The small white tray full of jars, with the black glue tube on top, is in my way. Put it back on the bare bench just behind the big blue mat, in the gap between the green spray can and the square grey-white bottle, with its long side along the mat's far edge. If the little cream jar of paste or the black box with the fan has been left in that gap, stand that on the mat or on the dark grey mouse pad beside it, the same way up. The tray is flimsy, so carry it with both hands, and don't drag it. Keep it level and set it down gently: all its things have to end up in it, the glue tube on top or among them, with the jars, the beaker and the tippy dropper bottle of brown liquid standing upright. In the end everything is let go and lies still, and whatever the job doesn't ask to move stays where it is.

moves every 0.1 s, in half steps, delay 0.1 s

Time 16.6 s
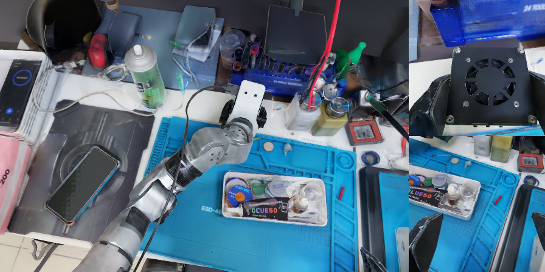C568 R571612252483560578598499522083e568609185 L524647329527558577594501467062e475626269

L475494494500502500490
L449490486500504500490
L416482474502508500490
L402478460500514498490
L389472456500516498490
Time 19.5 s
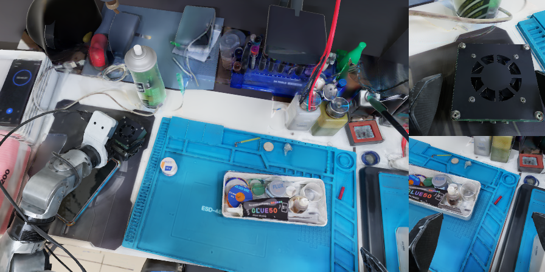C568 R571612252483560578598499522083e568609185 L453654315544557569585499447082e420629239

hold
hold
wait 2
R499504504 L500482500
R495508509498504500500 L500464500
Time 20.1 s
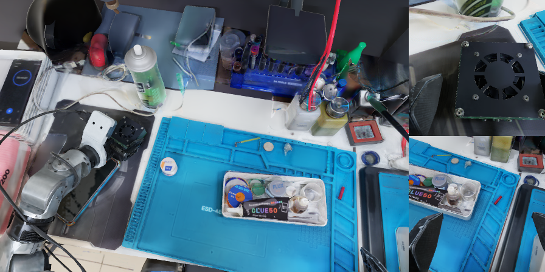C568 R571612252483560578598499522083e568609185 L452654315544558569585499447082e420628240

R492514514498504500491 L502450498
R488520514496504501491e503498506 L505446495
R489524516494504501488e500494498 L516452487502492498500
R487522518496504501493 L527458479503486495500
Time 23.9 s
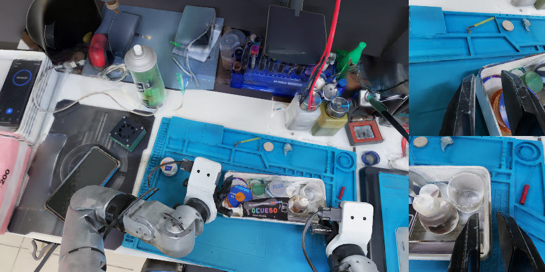C568 R563645269506566575600499493015e570616191 L511646285550556566586472458021e447632265

R503520504500502498486 L501516504500498502479
R503508504500500498486 L498510502500498502479
R502502502500500498495 L498504500500500500491
Le497494505
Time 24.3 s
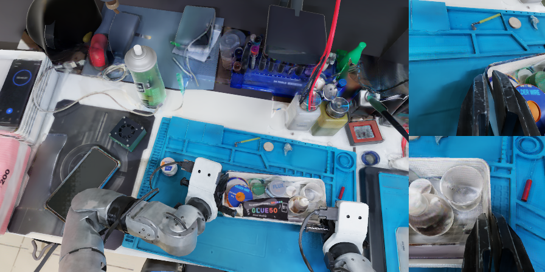C568 R564648270507566575600498492002e569618191 L511649286548557567588474459005e447634264

L504502497e499494504
L504502497
R500494502 L502496498
R498486502 L500490498
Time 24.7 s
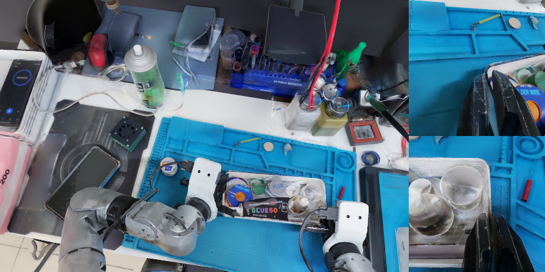C568 R564648270507566575600498492002e569618191 L511649286548556567587473459005e447633265

R499476506 L502478502
R500468512504500499499 L503468506502500500496
R501468516506500501499 L502466512
R501474516 L502470512
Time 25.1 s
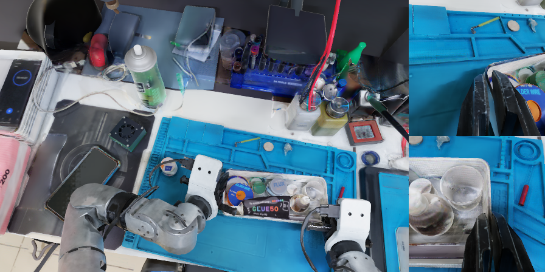C568 R564645271507567574600497493002e571616193 L511646286548558567588474460004e447631266

R502482512 L503480508
R501488508 L503488506
R501490506 L503490504
R501490506 L505490503
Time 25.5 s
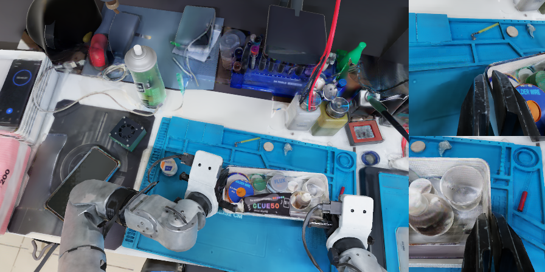C568 R564643272507566574600498493002e572615194 L511644287547558567588474460004e448629268

R501490506 L504490501
R501490506 L504490501
R501494504 L502494502
R501496504 L502496500
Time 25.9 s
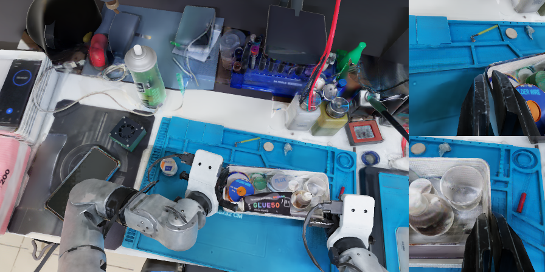C568 R564642272507566575600497493002e572615194 L511644288548557567588474459004e448629268

R500496502
hold
hold
hold
hold
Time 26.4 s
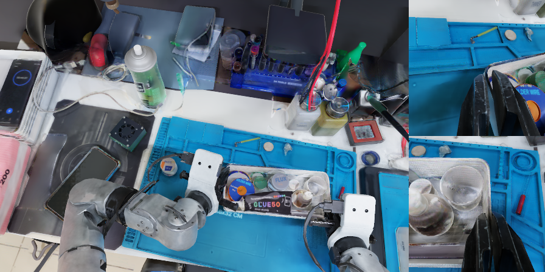C568 R564642272507565575600498493002e572615194 L511643288548557567588474460004e448629268

R500500512 L502500510502500500496
R502500524502498500499 L501500520
R502502546 L501500540504494501496
R502504559502496502499 L501500553505492505497
R497506565 L496502560504488510497
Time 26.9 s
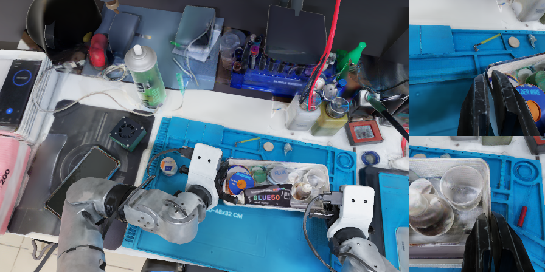C568 R564641278506564576600497494002e574614199 L511643292546555569589475461004e447627268

R492508562500498502499 L492502560502486512497
R481510556 L479504558500486512497
R472510549 L471504554498486513497
R452510543 L453504545498486513497
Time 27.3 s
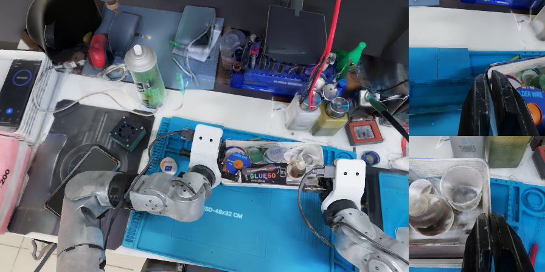C568 R562641289505563578600496496002e576614211 L508642303537556574593481468003e447624270

R440510539498498502499 L438504539498482514498
R432508540498494502499 L431502534498480514498
R432506542498494500499 L428502532498478514498
R437504549e467534581 L434504544498478514498
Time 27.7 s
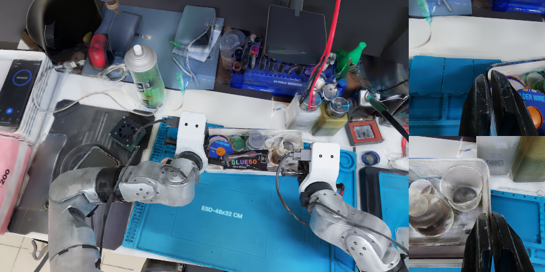C568 R552641297503563578600498498002e574619223 L497642309525558577597488478003e443621270

R445504556e461530580 L442504554498480514498
R464502565 L463504569498484514498
R479498568499502496499 L479502579496490513499
R493498566499506496499 L492502583496494511499
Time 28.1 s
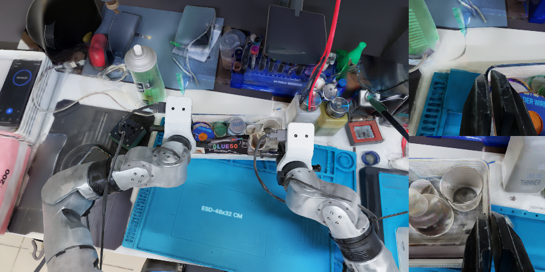C568 R544642307502564577600499498002e568623236 L488642319512560579599496489002e442619270

R498500559497508496499 L499508577495498509499e541496517
R505500554497508496499 L505508574497502507499e545502515
R507496554500510498499e467496542 L508500574499506504499
R506492550502510498499e468498538 L510496569498508502499
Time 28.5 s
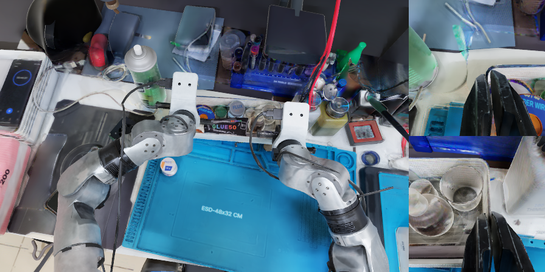C568 R545644316507566574600499492002e563622244 L490644332510562578599500488002e448617273

R508490547504510497499 L511498565498510502499
R510488537503510495499 L513498555500510500499
R507488531503508495499 L512500547500510502499e540482509
R501488520503504495499 L503498530e527492504
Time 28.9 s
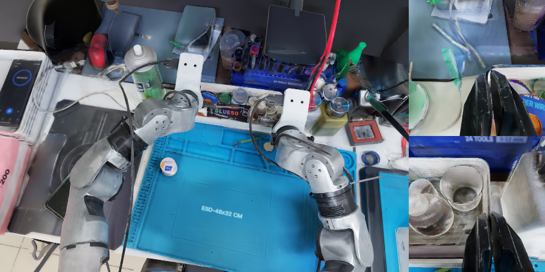C568 R546644323511567573599499485002e559621249 L493644342515563576598500481002e455613275

R498484514505500495499 L495494517
R494482511506498497499 L491490508
R493480509505498495499 L491490506
R493480509505498495499 L493490505
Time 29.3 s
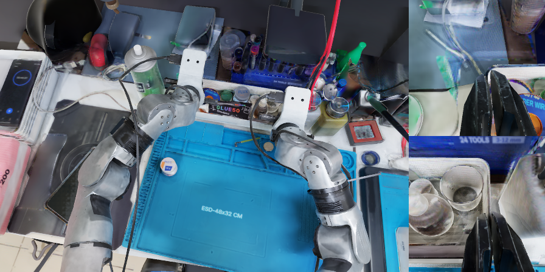C568 R547645324513568573599499483002e558621250 L494645344517563575598500478002e458613276

R493480509505498495499 L493490505
R495484507506498497499 L494492503
R494490503 L496496501
R496492503
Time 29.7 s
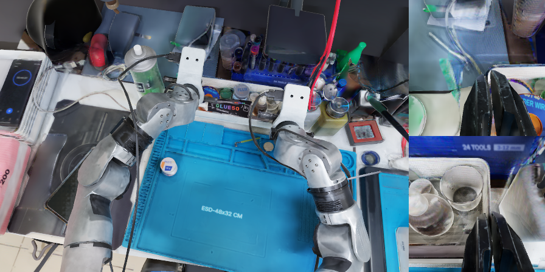C568 R547643324514566574599498484002e558621250 L493644345516563576598500479002e458613276

R498496502
hold
hold
hold
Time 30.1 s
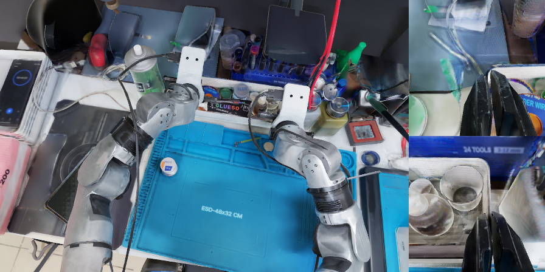C568 R547643325514566574599497484002e558621250 L493644345516563576598500479002e458613276

R500504500 L500506502
R500510498 L500512502
R500516498 L501518504
R500522498500502500499 L500522502502502500499
R500522498 L500526502
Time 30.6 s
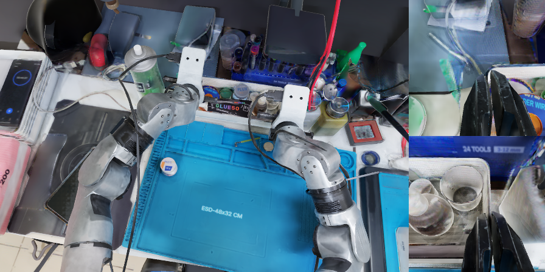C568 R547644325514565575599497484002e558621250 L493645345516563576598500479002e458613276

R500522498 L498522500
R500518498 L500518500
R500518498 L500518500
R502514498500500502514 L500514500500500500514
